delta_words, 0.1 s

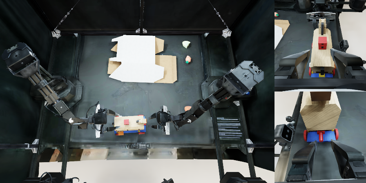R 67 962 123, -86 51 -3, -4 0 100, 32. L -100 852 116, 86 51 6, 6 1 -100, 47. Camera 1022, 0 95 30, 100 0 0

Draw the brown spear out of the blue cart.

R right 1 up 1 near 3 tipaway 0 close 1 L up 8 near 5 tipnear 1 cw 1 tipright 1
